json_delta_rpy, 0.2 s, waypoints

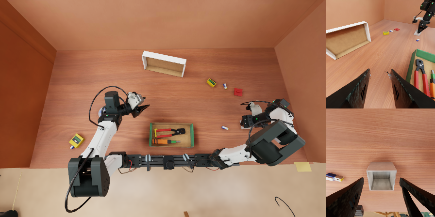R 199 -475 40, -1 0 -100, 0 -100 0, 77. L 303 119 146, 45 -78 -43, -87 -50 0, 44. Camera 39 25 878, 30 0 -95, -1 -100 0

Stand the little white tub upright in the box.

{"right": {"position": {"x": -1.4, "y": 0.5, "z": -6.2}, "rotation": {"roll": 0.5, "pitch": 0.1, "yaw": 0.1}, "grip": 0.83}, "left": {"position": {"x": -0.1, "y": 0.0, "z": 0.0}}}
